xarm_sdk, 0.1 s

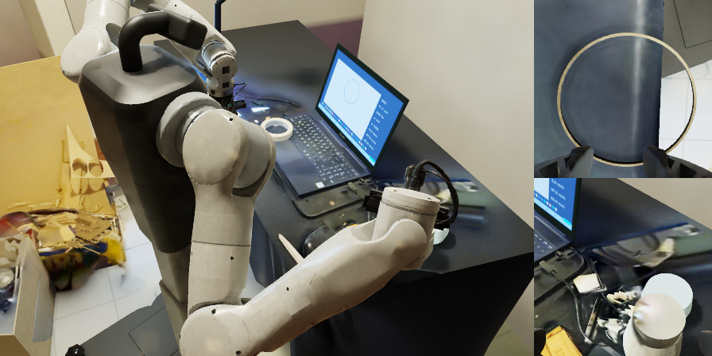R 251 -410 253, 76 29 -59, 37 -93 2, 82. L 345 241 50, 0 5 -100, -93 37 2, 27. Camera -342 -614 853, 53 51 -68, 69 -72 0
right.set_servo_cartesian([251.4, -410.1, 253.4, 178.0, -54.1, 23.5])
right.set_gripper_position(850)
left.set_servo_cartesian([345.1, 240.8, 49.8, 178.8, 2.5, -111.8])
left.set_gripper_position(277)

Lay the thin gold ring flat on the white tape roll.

left.set_servo_cartesian([297.5, 238.6, 42.9, 179.7, 0.5, -112.8])
left.set_gripper_position(290)
